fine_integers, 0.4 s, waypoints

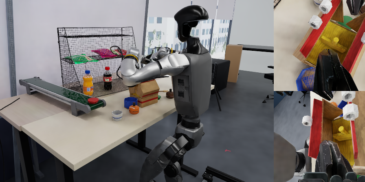R 250 -41 146, -30 81 -50, 78 -9 -62, 0. L 264 43 152, 25 -67 -70, -94 -35 -1, 0. Camera -401 902 443, 59 -75 -32, -78 -62 1
24955,-4084,14644,-17710,-11305,-2568,0,26432,4259,15226,20953,-14619,8788,0

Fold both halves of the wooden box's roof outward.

22285,-3598,14762,-17711,-11339,-2582,0,29142,3838,15418,20966,-14576,8799,0
